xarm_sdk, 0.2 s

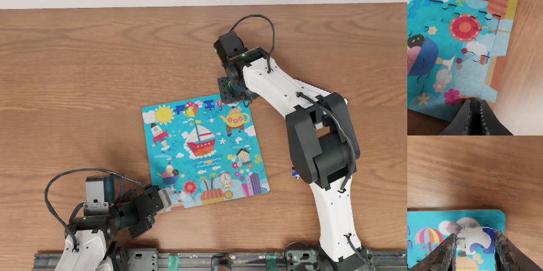R 444 -50 31, 20 0 -98, 17 -98 4, 33. L 138 157 20, 28 -59 -75, -90 -43 0, 0. Camera 27 30 890, 33 1 -95, 0 -100 -2
right.set_servo_cartesian([444.5, -50.2, 30.9, 177.9, -11.6, 10.2])
right.set_gripper_position(298)
left.set_servo_cartesian([138.0, 156.9, 20.2, 179.7, -41.2, -64.2])
left.set_gripper_position(0)

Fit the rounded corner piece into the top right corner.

right.set_servo_cartesian([441.1, -50.0, 24.3, 177.9, -11.1, 9.8])
right.set_gripper_position(267)
left.set_servo_cartesian([130.0, 162.8, 10.6, 178.5, -38.0, -63.0])
